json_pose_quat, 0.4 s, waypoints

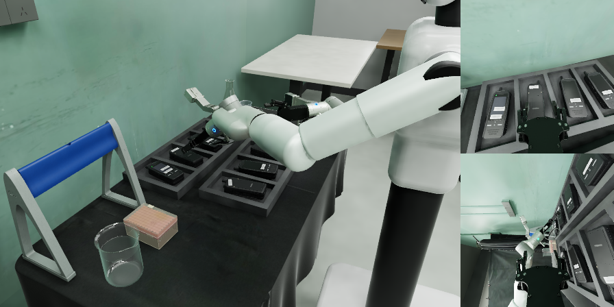R 449 -80 173, 72 69 0, 0 0 -100, 70. L 667 51 68, 71 -13 -70, -17 -98 0, 65. Camera 46 928 650, 41 -76 -50, -88 -47 0
{"right": {"position": [0.449, -0.080, 0.173], "rotation": [0.650, -0.650, 0.279, -0.278], "gripper": 0.070}, "left": {"position": [0.667, 0.051, 0.068], "rotation": [0.035, 0.917, -0.080, 0.389], "gripper": 0.065}}

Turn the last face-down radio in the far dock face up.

{"right": {"position": [0.450, -0.066, 0.169], "rotation": [0.651, -0.649, 0.278, -0.279]}, "left": {"position": [0.671, 0.065, 0.065], "rotation": [0.031, 0.921, -0.080, 0.381]}}
